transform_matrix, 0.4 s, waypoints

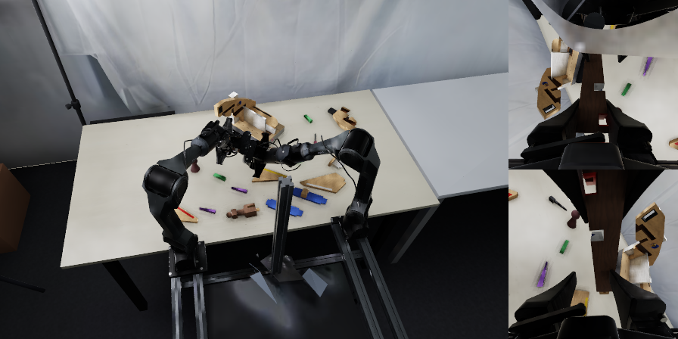R 306 18 139, 64 46 -61, 77 -36 53, 55. L 323 94 199, 55 -19 -81, -73 36 -58, 36. Camera -560 166 1146, 62 -12 -78, -18 -98 0
right matrix: -0.021 0.766 0.643 0.306 0.813 -0.361 0.457 0.018 0.582 0.532 -0.615 0.139; gripper: 0.055
left matrix: -0.403 -0.731 0.550 0.323 -0.913 0.359 -0.192 0.094 -0.057 -0.580 -0.813 0.199; gripper: 0.036

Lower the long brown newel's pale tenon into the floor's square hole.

right matrix: -0.025 0.782 0.623 0.304 0.811 -0.349 0.471 0.023 0.585 0.517 -0.625 0.137; gripper: 0.054
left matrix: -0.413 -0.690 0.595 0.329 -0.910 0.340 -0.239 0.080 -0.037 -0.640 -0.768 0.224; gripper: 0.023
